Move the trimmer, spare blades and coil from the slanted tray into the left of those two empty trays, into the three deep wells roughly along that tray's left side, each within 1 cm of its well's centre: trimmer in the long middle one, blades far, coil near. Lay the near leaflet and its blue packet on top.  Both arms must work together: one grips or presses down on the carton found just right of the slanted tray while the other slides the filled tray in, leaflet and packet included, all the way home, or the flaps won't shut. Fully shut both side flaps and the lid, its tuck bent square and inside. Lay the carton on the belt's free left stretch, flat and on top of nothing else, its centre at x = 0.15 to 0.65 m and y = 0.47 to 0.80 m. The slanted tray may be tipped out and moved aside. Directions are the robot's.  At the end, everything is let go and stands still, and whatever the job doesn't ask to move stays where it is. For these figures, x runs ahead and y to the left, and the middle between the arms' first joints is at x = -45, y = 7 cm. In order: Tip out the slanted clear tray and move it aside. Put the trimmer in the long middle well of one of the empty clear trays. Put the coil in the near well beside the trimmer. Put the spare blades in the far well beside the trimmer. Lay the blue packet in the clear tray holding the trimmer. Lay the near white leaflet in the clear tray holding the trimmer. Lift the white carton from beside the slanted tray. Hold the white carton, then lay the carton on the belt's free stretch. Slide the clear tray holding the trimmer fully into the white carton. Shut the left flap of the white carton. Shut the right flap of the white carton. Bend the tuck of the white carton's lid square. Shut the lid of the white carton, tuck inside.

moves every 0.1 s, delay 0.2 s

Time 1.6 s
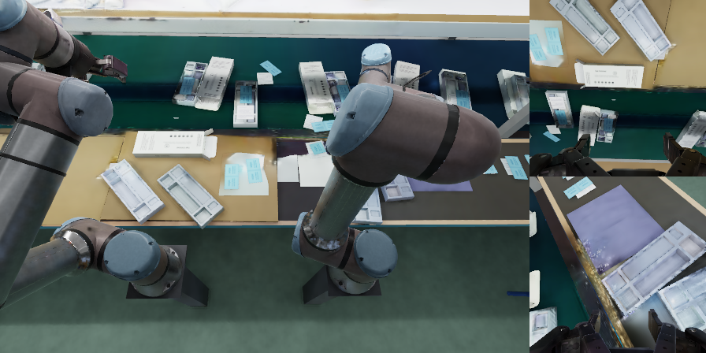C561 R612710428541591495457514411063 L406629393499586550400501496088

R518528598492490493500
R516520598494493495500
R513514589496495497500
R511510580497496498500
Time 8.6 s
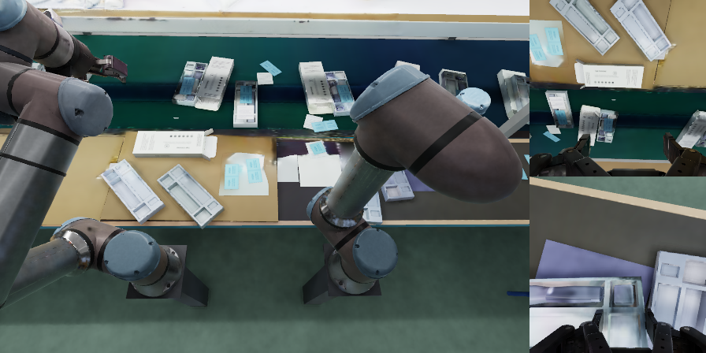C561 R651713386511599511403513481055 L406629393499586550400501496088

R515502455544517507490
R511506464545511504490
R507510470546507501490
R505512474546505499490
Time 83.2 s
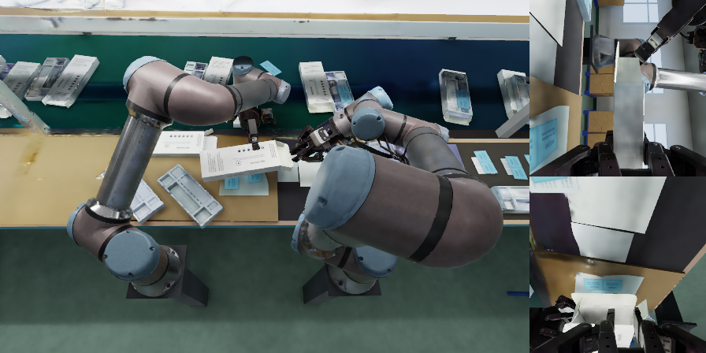C561 R526701386431571487519500402026 L499704391519500402499400500033

R489509527
R499504532
R505501536
R506500529
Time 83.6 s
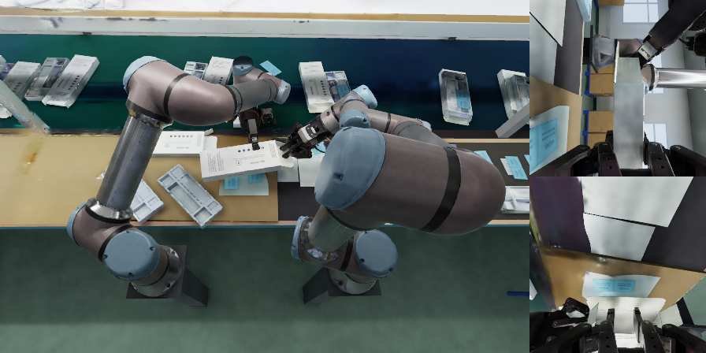C561 R521705392431571487519500402026 L499704391519500402499400500033

R504500521
R502500512
R501500506
R500500503
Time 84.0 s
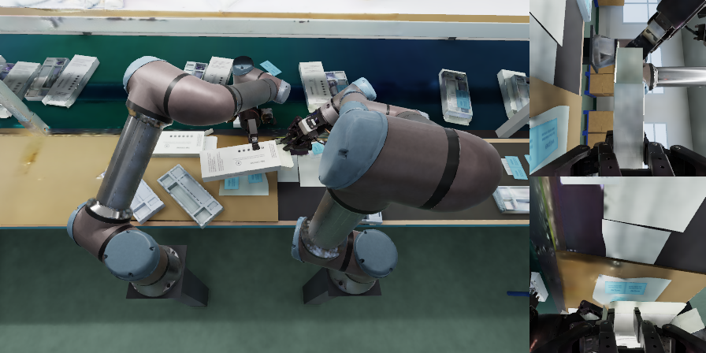C561 R522705399431571487519500402026 L499704391519500402499400500033

hold
hold
hold
hold
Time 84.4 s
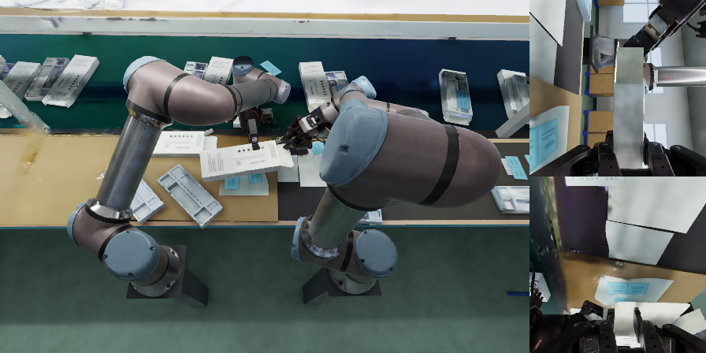C561 R522705400431571487519500402026 L499704391519500402499400500033

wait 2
R512496499500501499539
R524491499499501498539
R545493486500502493539
R563495473500504488539
R576502456500506482530
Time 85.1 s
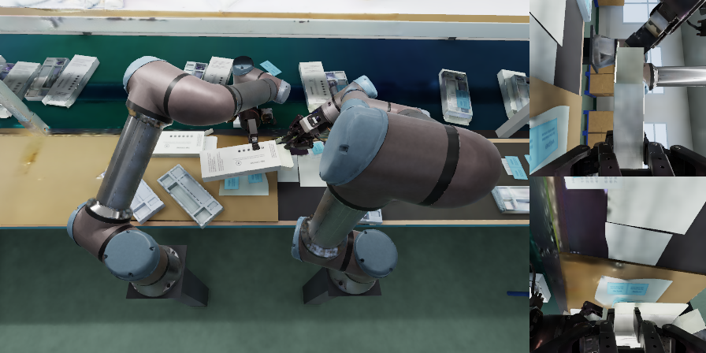C561 R526704399431572487519500402035 L499704391519500402499400500033

R583509442500507478515
R587513434500508474500
R588516429501508473500
R589518427501509472500
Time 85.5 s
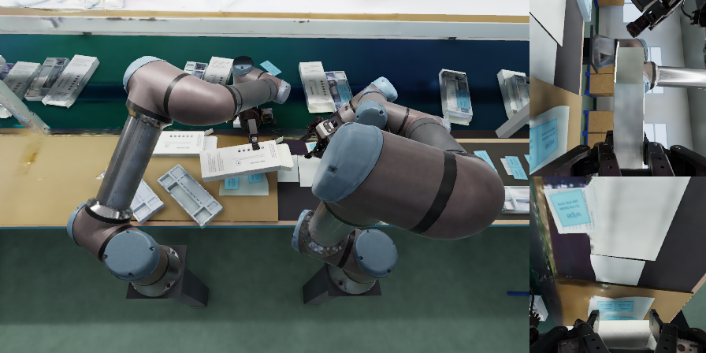C561 R544704390442581491514498401065 L499704391519500402499400500033

R589518425501509471500
R589519425501509471500
R589519425500509471500
R587523426500509472500
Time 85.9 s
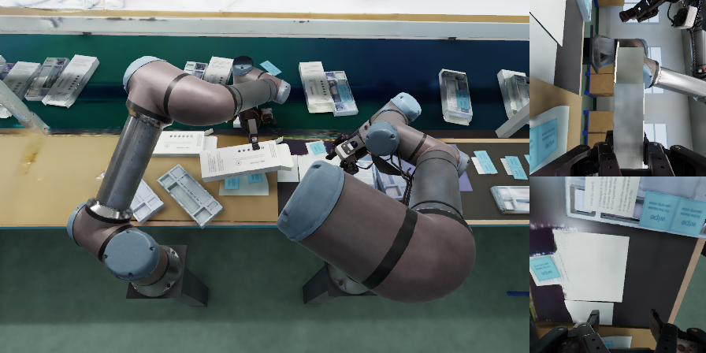C561 R566708373462593496506498400065 L499704391519500402499400500033

R585527428500509473500
R575531436500508476500
R566533443500507479500
R551530455500505483500
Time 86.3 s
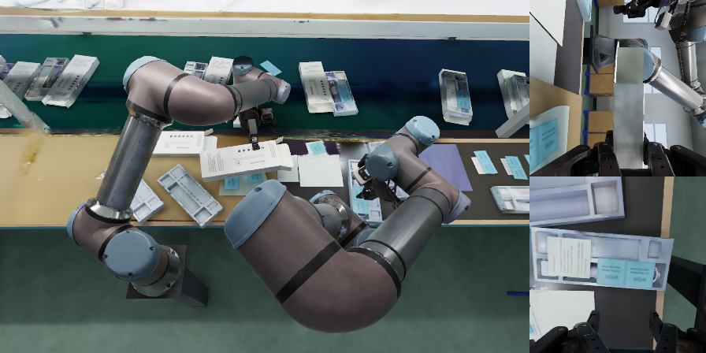C561 R588714357485599500499500400065 L499704391519500402499400500033

R540526465499504487500
R526518477499503492500
R516512485499502495500
R508507492
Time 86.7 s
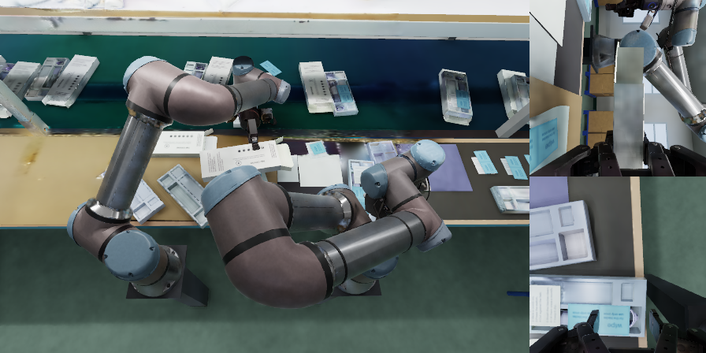C561 R601721348498600501494501400065 L499704391519500402499400500033

R504504495
R502502497
R501501498
hold
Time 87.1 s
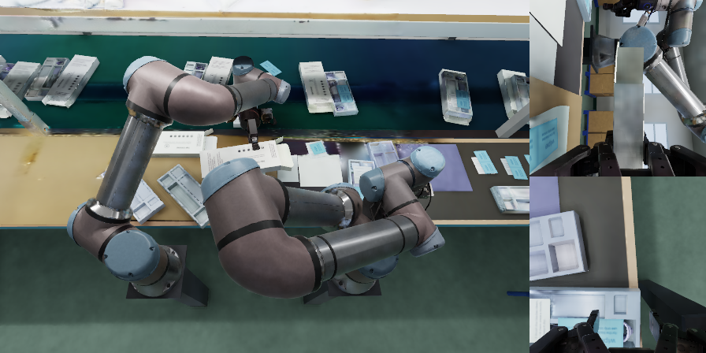C561 R603722346500600501493501400065 L499704391519500402499400500033

hold
hold
hold
hold
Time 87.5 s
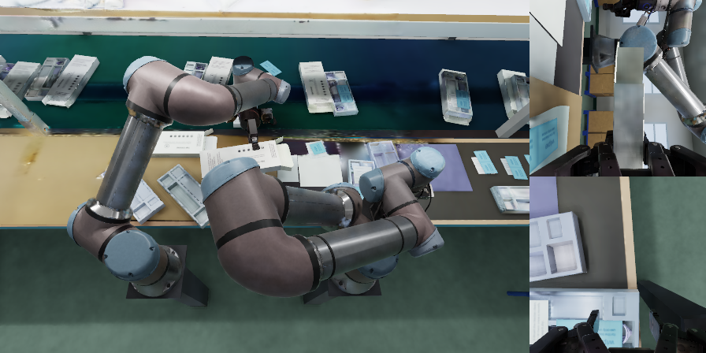C561 R603722346501600500493500400065 L499704391519500402499400500033

R500507502
R501515502
R500524502
R500530502
R500529501
R499526501
R499520501501499500500
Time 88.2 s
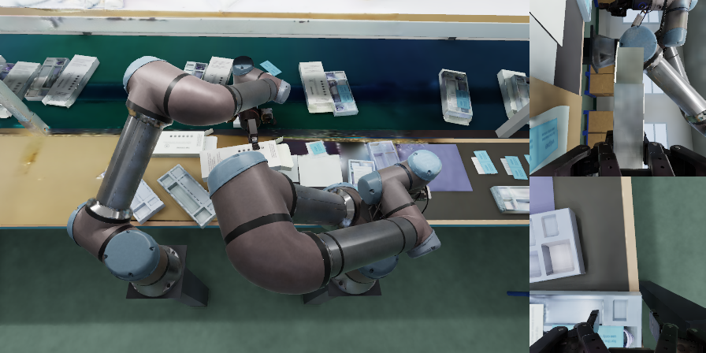C561 R603728346501600500493500400065 L499704391519500402499400500033

R499515501
R500510502
R500506503503499500500
R500504506504500500500
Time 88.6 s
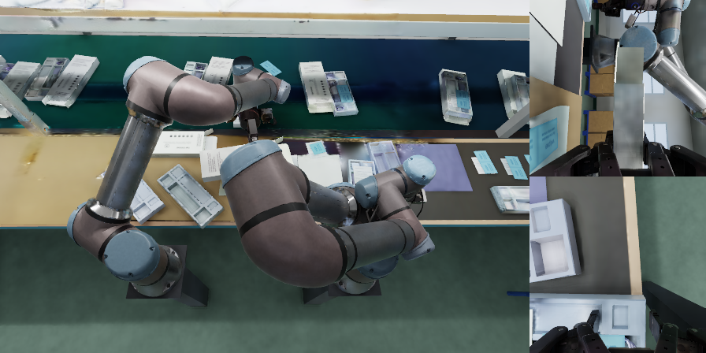C561 R603733346501600501494501400065 L499704391519500402499400500033

R501502509505500500500
R501501512506500499500
R501500513506500499500
R501500511505500499500
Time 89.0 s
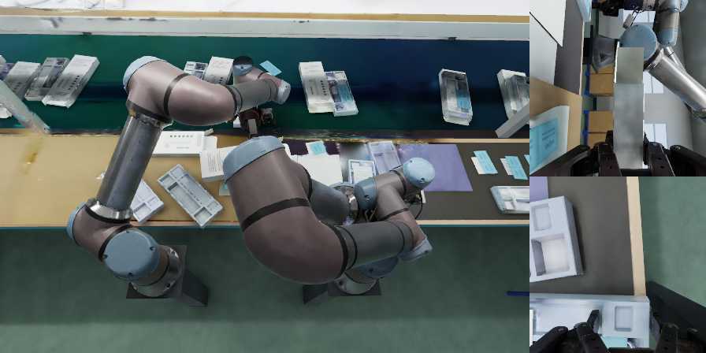C561 R603734347501600504494504400065 L499704391519500402499400500033

R501500508504500500500
R501500505
R500500503
hold
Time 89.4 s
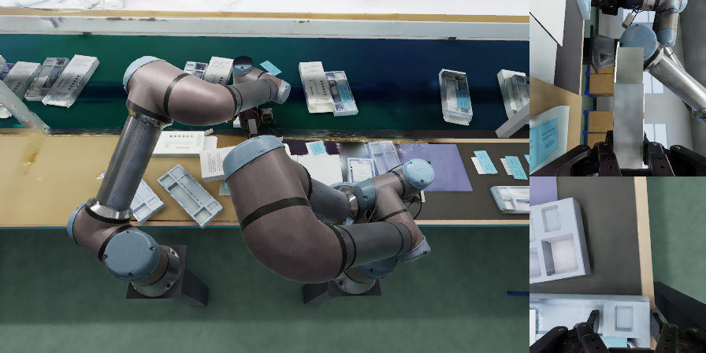C561 R603734350501600508494508400065 L499704391519500402499400500033

hold
hold
hold
hold
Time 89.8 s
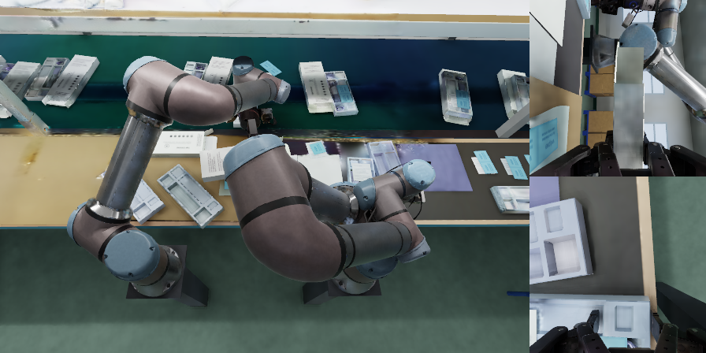C561 R603734350501600509494509401065 L499704391519500402499400500033

R500500500499500500465
R500500500499500500465
R500500500499500500465
hold
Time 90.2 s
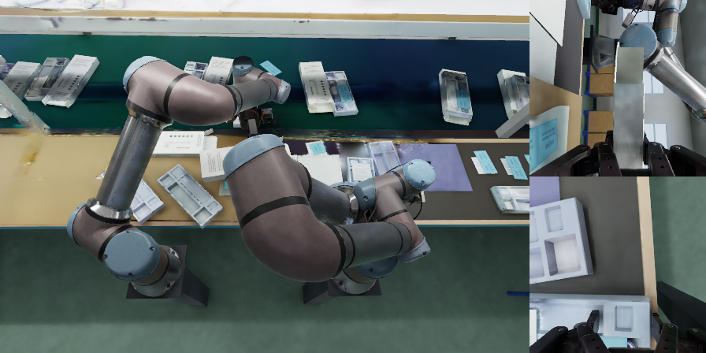C561 R603734350500600509494509401065 L499704391519500402499400500033

R500498499500500499470
R500498499500500499470
R500498499500500499470
hold
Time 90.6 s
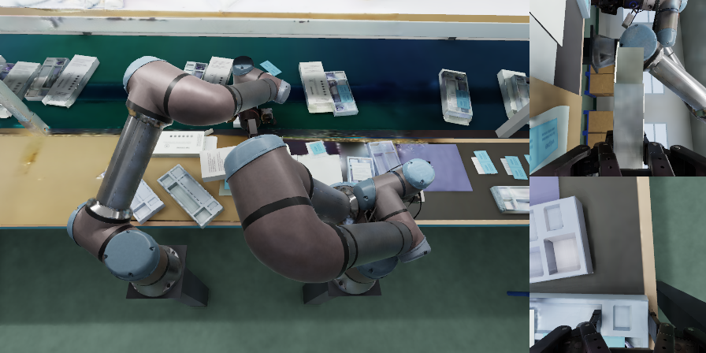C561 R603733350501600508494508401059 L499704391519500402499400500033

R500500499500500500472
R501500499500500500473
R501500499500500500473
R501500500500500500473
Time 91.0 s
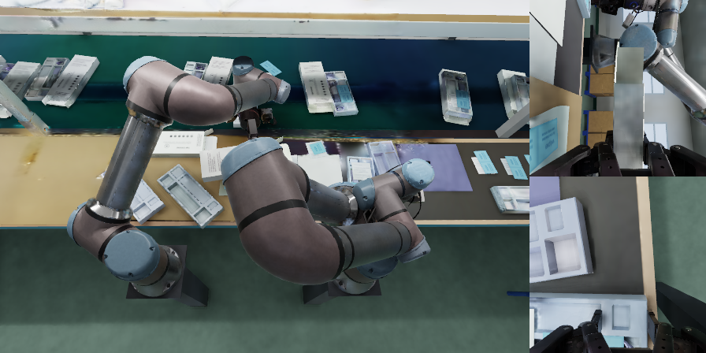C561 R603733350501600508494508401057 L499704391519500402499400500033

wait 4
R500499500
hold
R500488500
R500477500
R499467505500496500490
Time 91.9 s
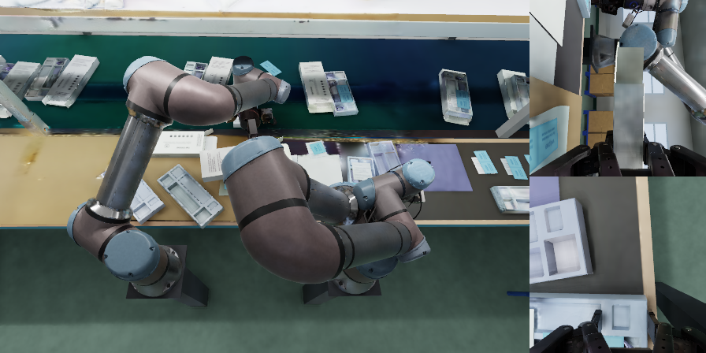C561 R603733350501600508494508401057 L499704391519500402499400500033

R499461510500492500490
R497464522500483500490
R496469532500475500490
R496475540500468500490
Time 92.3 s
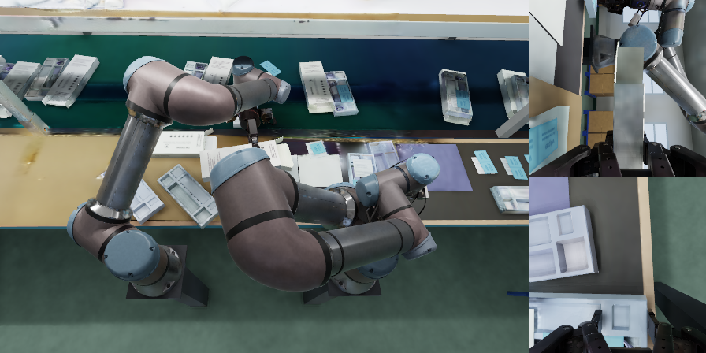C561 R603725351501600508498508400057 L499704391519500402499400500033

R495480545500465500490
R496483548500463500490
R495485549500462500490
R495485550500461500490
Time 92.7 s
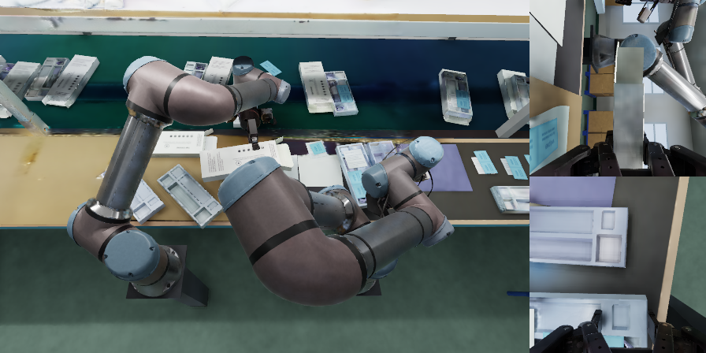C561 R602719361499600508524508403057 L499704391519500402499400500033

R495485550500461500490
R495485550500461500490
R495486550499461500490
R495486550499461500490
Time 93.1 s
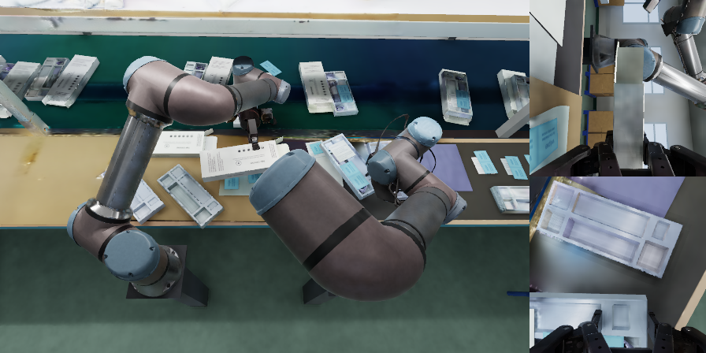C561 R600716372496600507553508416057 L499704391519500402499400500033

R495486550499461500490
R495486550500461500490
R495486549500461501490
R495485549500461501490
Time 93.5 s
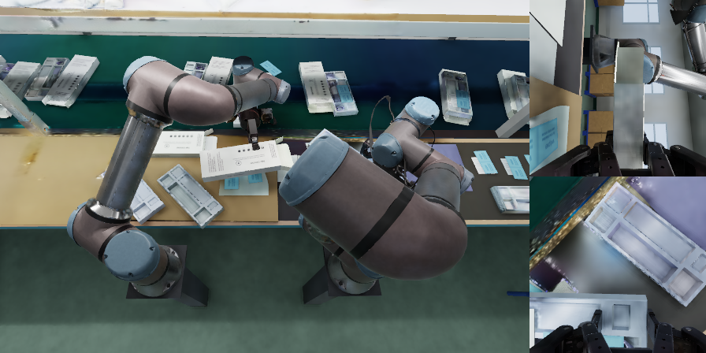C561 R599712384494600505577507437057 L499704391519500402499400500033

R495485549499461501490
R492485547499462500490
R490486544499462500490
R486488537500465500490
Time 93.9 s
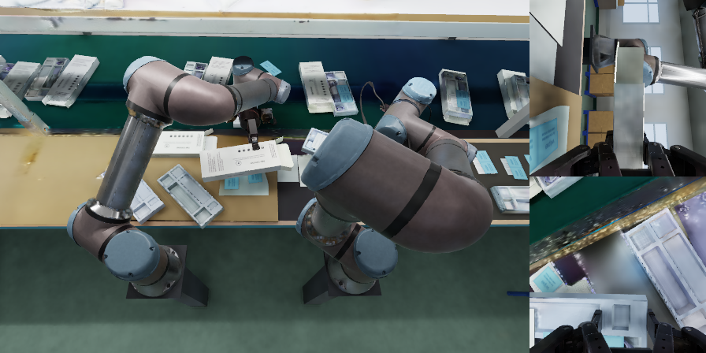C561 R597709396493600502593508465057 L499704391519500402499400500033

R483489531500467500490
R478490524500469500490
R474490518500471500490
R474492513499474500490
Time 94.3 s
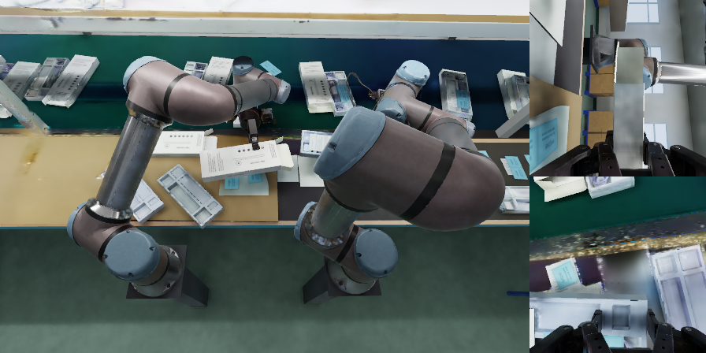C561 R593706405492600500599507493057 L499704391519500402499400500033

R475493509499478500490
R481495506499484500490
R488497503500490500490
R493498502500494500490
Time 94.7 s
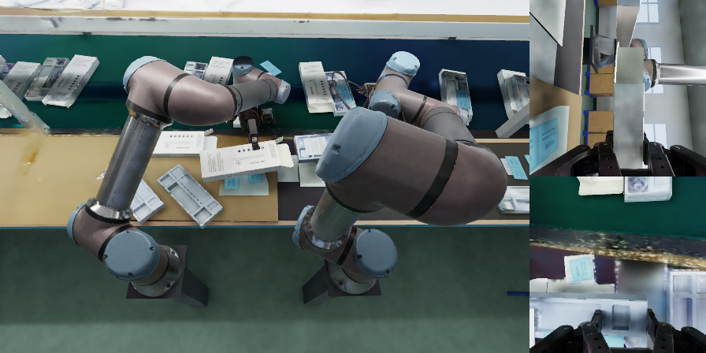C561 R587704408493600498599507514057 L499704391519500402499400500033

R497499501500497500490
hold
hold
hold
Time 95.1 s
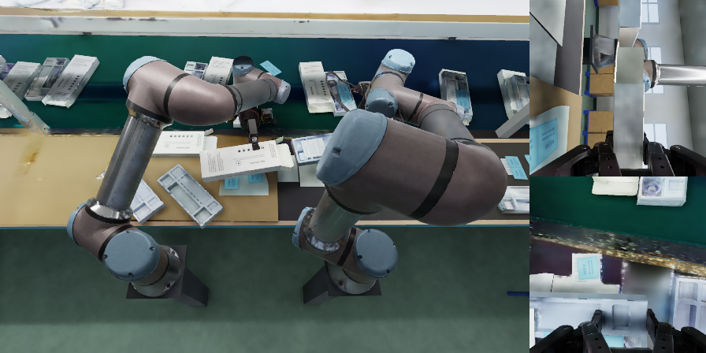C561 R585703408493600498598507518057 L499704391519500402499400500033

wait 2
R490500498498500500490
R481500496497501500490
R472500495496501500490
R467500494496501500490
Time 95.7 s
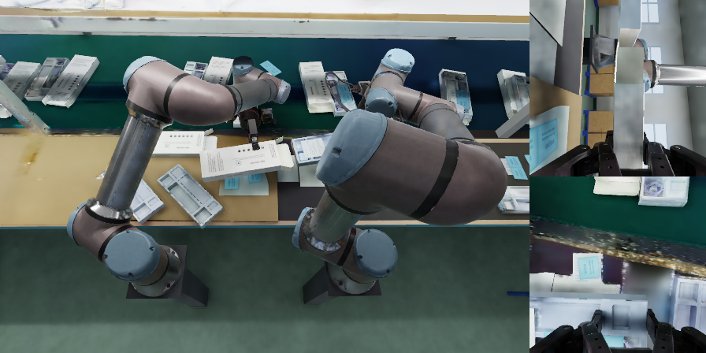C561 R584703408493600497598508519057 L499704391519500402499400500033

R467500495
R468500495
R472500496
R475500496
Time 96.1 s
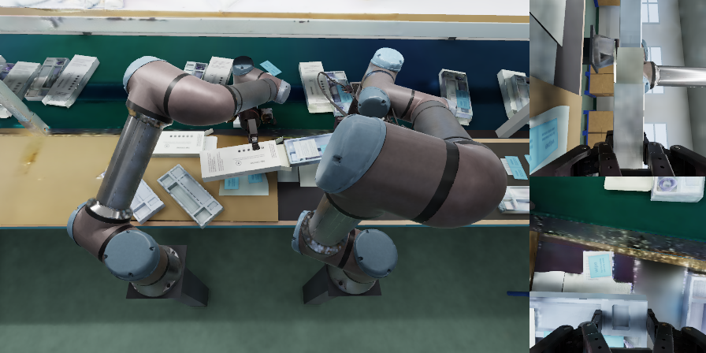C561 R577704406493600493598508518057 L499704391519500402499400500033

R478501496
R479502496
R479502496
R477502496
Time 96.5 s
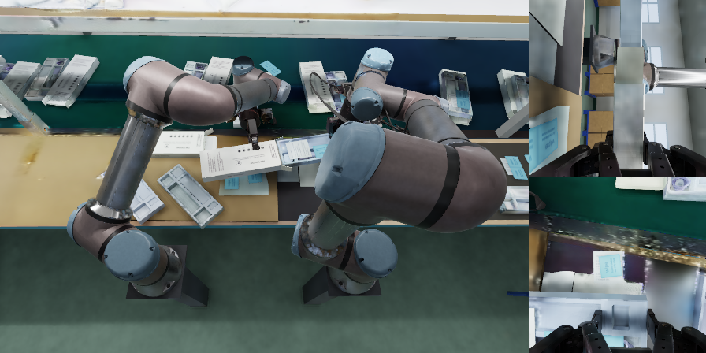C561 R570704405493600493598508518057 L499704391519500402499400500033

R475502496
R473501496
R467501495
R462501494
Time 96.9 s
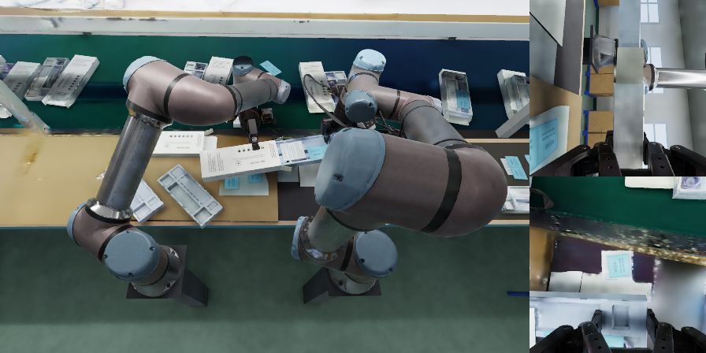C561 R566704404493600493598508518057 L499704391519500402499400500033

R458500493
R455500493
R453500492
R452500492
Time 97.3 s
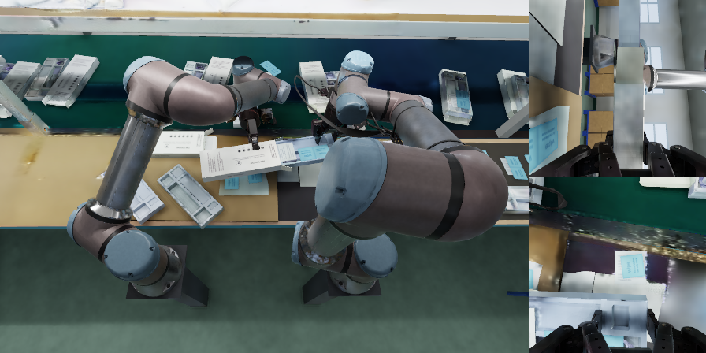C561 R557704403493600493598508518057 L499704391519500402499400500033

R452500492
R452500492
R452501492
R452501493
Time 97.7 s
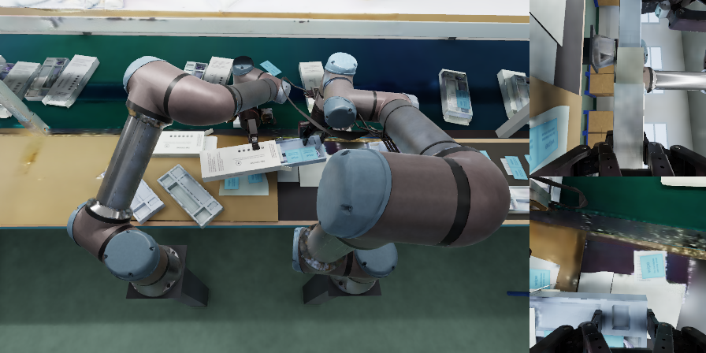C561 R544704400493600493598508518057 L499704391519500402499400500033

R456500494
R461500495
R472500496
R482500498
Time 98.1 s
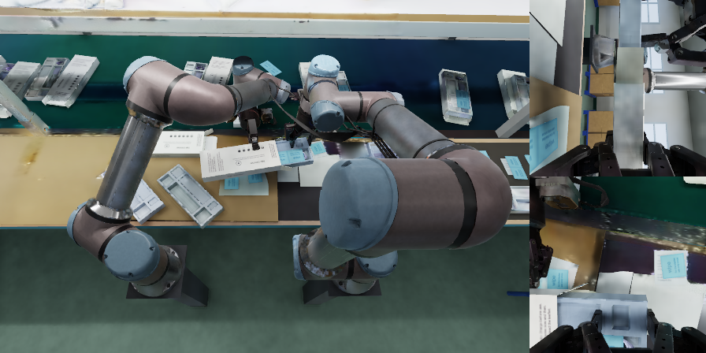C561 R535704398493600493598508518057 L499704391519500402499400500033

R490500499
R495500500
R497500500
R499499501
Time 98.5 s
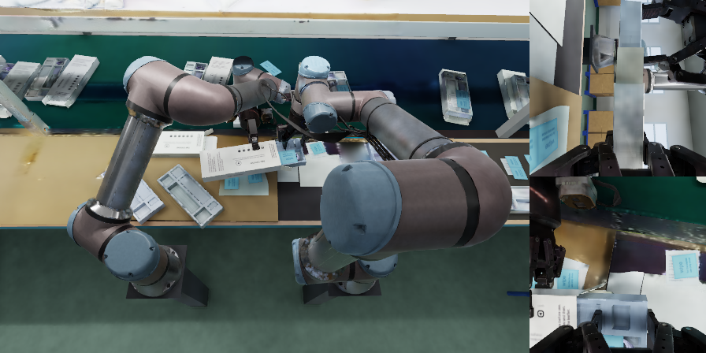C561 R530704397493600493598508518057 L499704391519500402499400500033

R499499501
hold
hold
R500499500501500500514
R500499500501500500510
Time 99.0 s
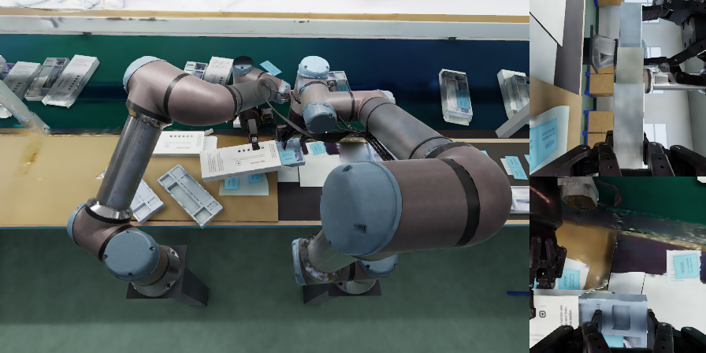C561 R530704397493600493598508518057 L499704391519500402499400500033

R500499500500500500510
R500499500500500500510
R502490500499502500510
R504482500498504501500
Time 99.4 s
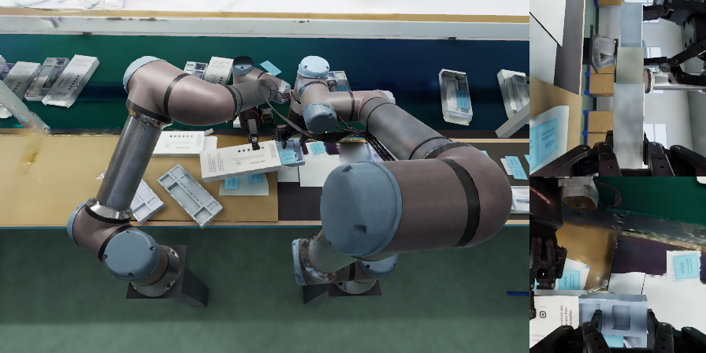C561 R530704398493600494598508518069 L499705391519500402499400500033

R509480499494515503500
R514482499489525506500
R519488498484538509500
R522493498480547511500
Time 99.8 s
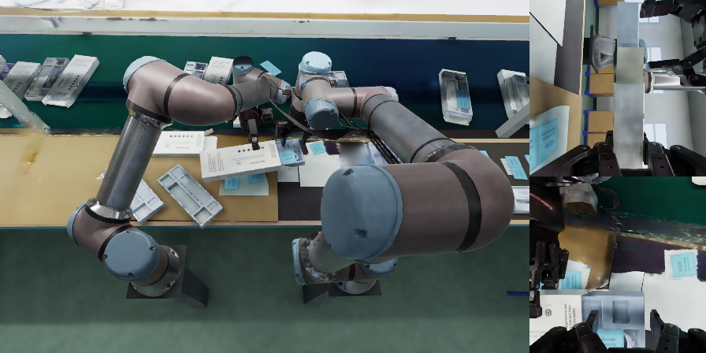C561 R531700398491599492599510511067 L499705391519500402499400500033

R525497498477554513500
R526499498476557513500
R527500498475559514500
R527501498475560514500
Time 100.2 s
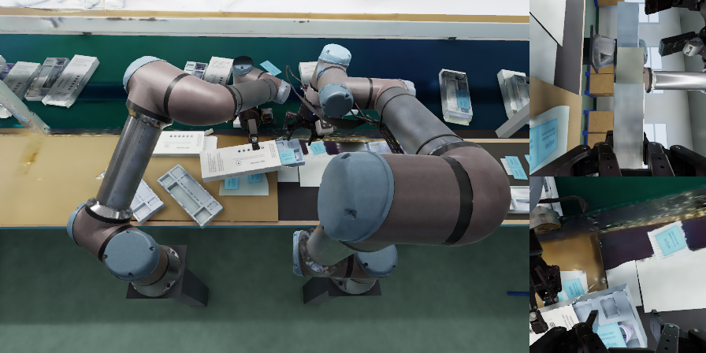C561 R536698397477596482594517470067 L499705391519500402499400500033

R524503497475559514500
R522506496475558514500
R513515493476554514500
R504523490478551513500
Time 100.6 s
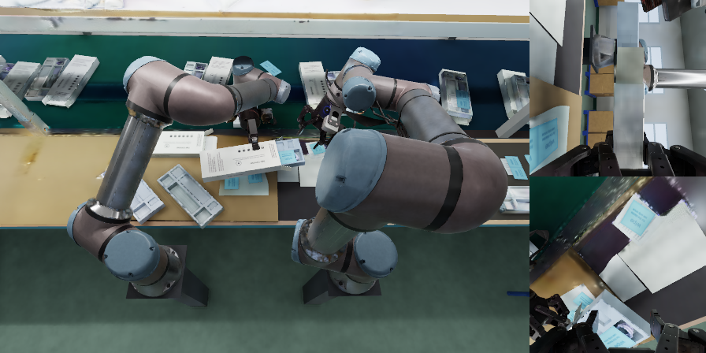C561 R542698397457588480566515426067 L499705391519500402499400500033

R490526488482541511500
R478527487486532508500
R466520488491521505500
R458514488494513503500
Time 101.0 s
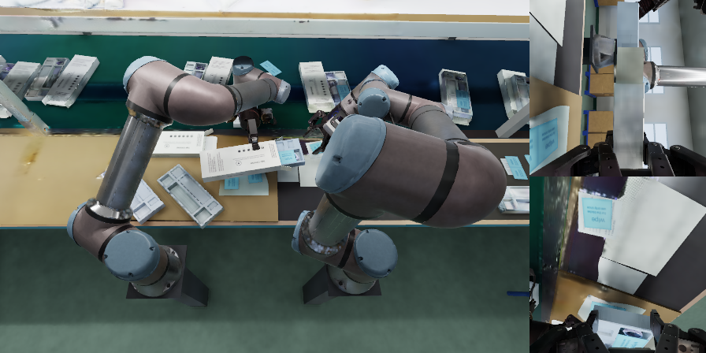C561 R542703395442580486530505405067 L499705391519500402499400500033

R452508489496507502500
R449505489498503501500
R449503490
R451503490
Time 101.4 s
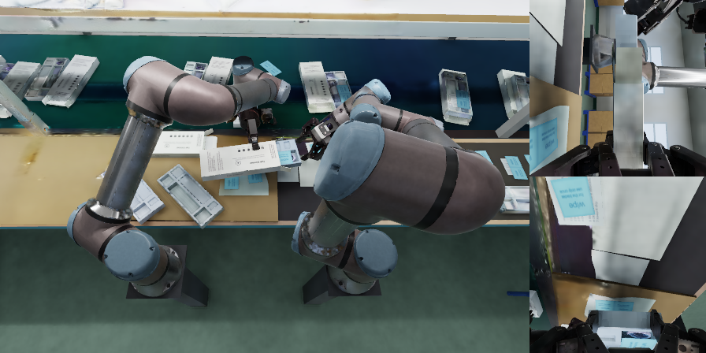C561 R533706393438578489520501402067 L498704391519500402499400500032

R459502491
R467502492
R474502493
R479502494
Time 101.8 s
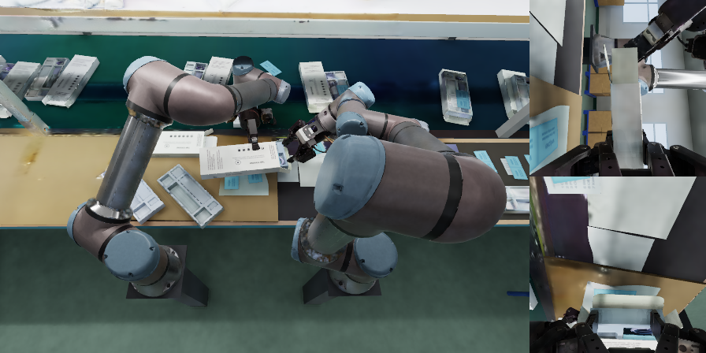C561 R522707391438578489519501402067 L498705391518500402499400500032

R485502495
R489502495 L502499500
R493503496 L502499500
R495503496 L503499500
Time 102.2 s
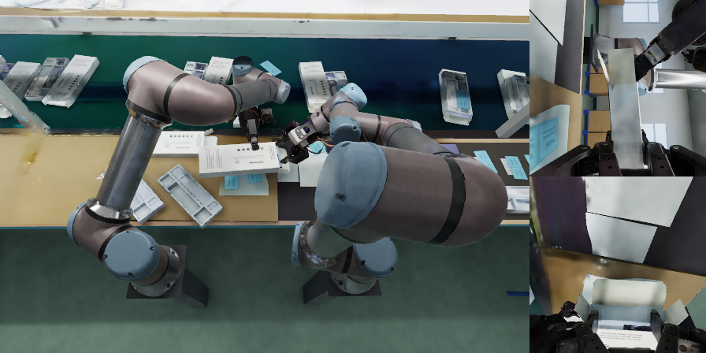C561 R518706390438578489519502402067 L498705391518500402499400500032

R500500500500500500500 L503499500
L503499500
L503499500
R501500500 L503499500
R502499499 L503499500
R502499499 L503499500
R507499500 L502499500
R507500499
R506500500
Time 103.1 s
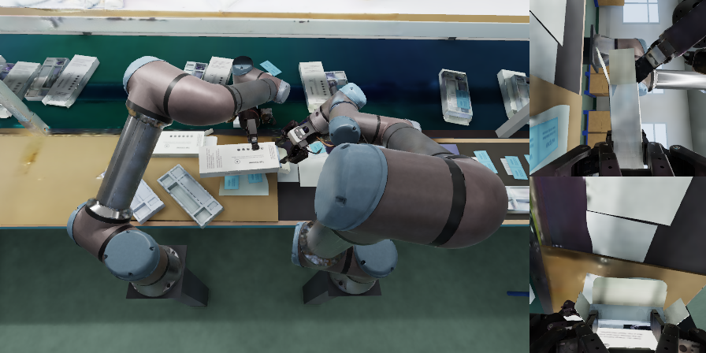C561 R518706390438578490519502402067 L498705391519500402499400500032

R505501500
R503501500
R502501499
hold
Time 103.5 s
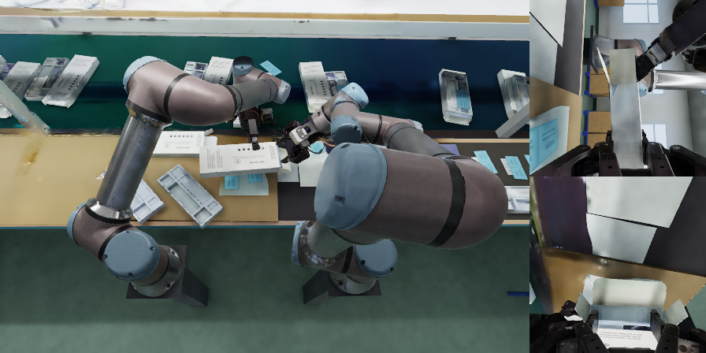C561 R519706390438578489519502402067 L499705391519500402499400500032

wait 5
R505500500499503502500
R510499500498505503500
R511503499498505505500
R510506498498504507500
R505508497499502507500
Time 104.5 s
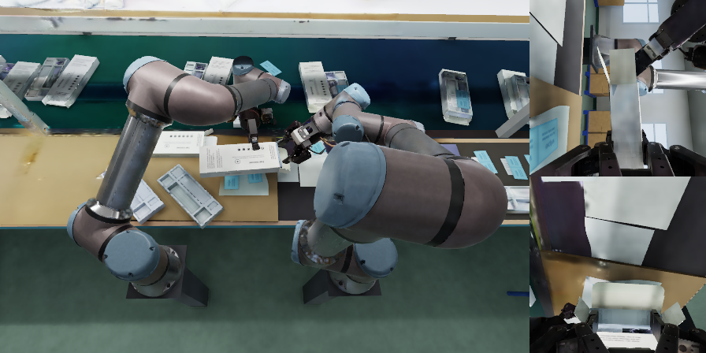C561 R521706390437577490517501401067 L499704391519500402499400500032

R499510497499501506500
R497508498499501505500
R497505498500501503500
R498503499
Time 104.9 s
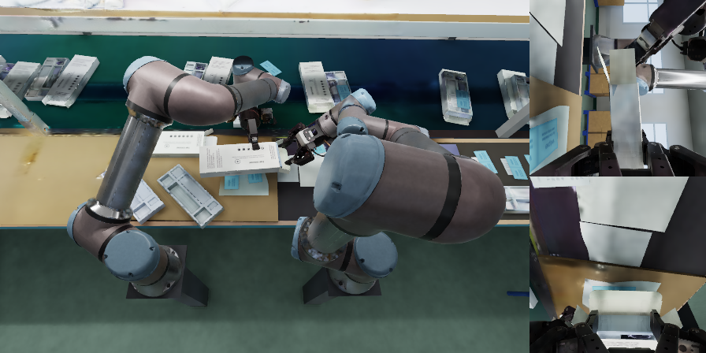C561 R522708389433574490515500401067 L499704391519500402499400500032

R499502500
hold
hold
hold
